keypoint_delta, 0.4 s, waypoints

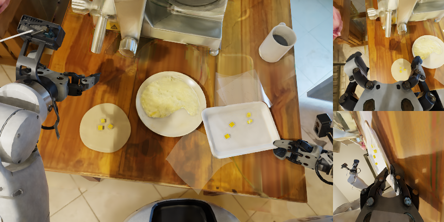R 398 683 175, -73 50 46, 38 86 -34, 4. L -161 513 293, 17 60 78, 97 2 -23, 120. Camera 698, 10 93 36, 99 -11 0

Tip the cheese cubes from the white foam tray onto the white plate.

R500481500502504498498496501
